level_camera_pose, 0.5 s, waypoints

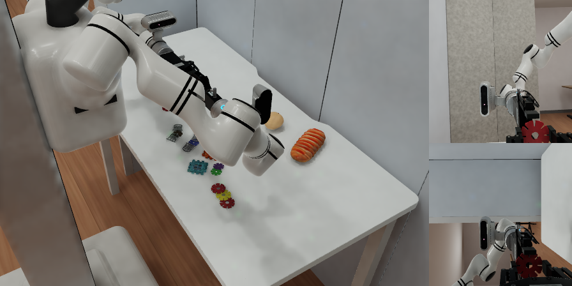R -56 648 995, -51 0 86, 1 100 0, 41. L -66 649 1011, 51 -1 -86, -86 0 -51, 39. Camera 909, 0 65 76, 100 0 0
R486662499449500586501600500041 L483662503551499414414500449039

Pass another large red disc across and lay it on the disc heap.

R494672483434537565543590492049 L474671524547541422414500448028
